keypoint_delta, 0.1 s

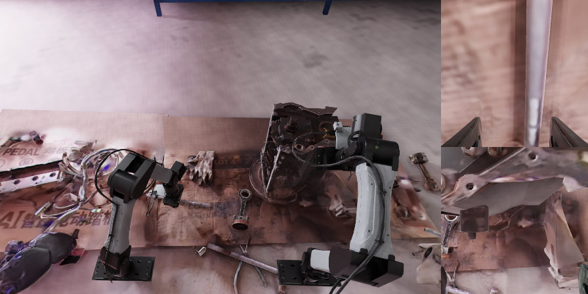R 338 667 402, 1 89 45, 100 0 -2, 98. L -238 1097 447, -1 100 -4, 18 4 98, 51. Camera 1134, -2 82 57, 100 2 0

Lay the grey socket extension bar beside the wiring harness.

L502507506502498503502502512
